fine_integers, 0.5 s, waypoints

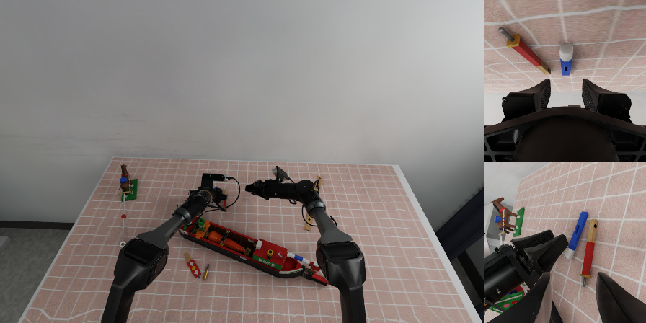R 572 -49 118, 37 81 -46, 26 -57 -78, 32. L 606 106 53, 72 -9 -69, 12 99 -1, 42. Camera -43 -37 890, 70 2 -71, 3 -100 0
57195,-4950,11793,-20994,-655,-5646,3243,60615,10645,5268,1356,23258,-660,4227

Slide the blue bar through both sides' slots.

57195,-4950,11793,-21048,-621,-5733,3286,62413,10310,1481,1368,23278,-657,4294
